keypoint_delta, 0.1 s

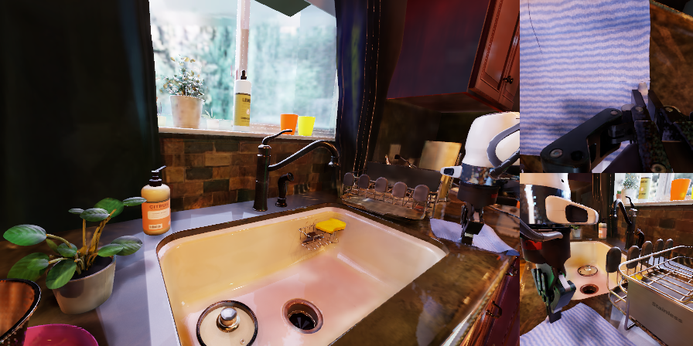R 616 265 548, 8 100 2, -60 7 -80, 9. Camera 281, 1 20 98, 100 -7 0

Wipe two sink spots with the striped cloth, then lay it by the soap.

R467490496491502476495499495
